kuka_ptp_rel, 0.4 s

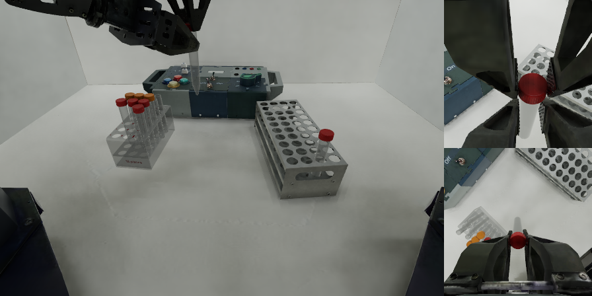R joints 52 20 -15 -2 86 103, 280 62 261, 0 -1 -100, -77 -64 1, 19. L joints -30 -19 63 48 -24 -37, 276 67 230, 57 -69 -44, -77 -64 1, 15. Camera -117 8 313, 80 2 -60, 1 -100 -2

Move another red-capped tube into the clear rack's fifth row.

R: PTP_REL {A1 -0.10, A2 0.16, A3 -0.32, A4 -0.04, A5 0.51, A6 -0.02}
R: GRIP(33.0)
L: PTP_REL {A1 -0.21, A2 -0.06, A3 -0.23, A4 0.33, A5 0.58, A6 -0.54}
L: GRIP(5.3)
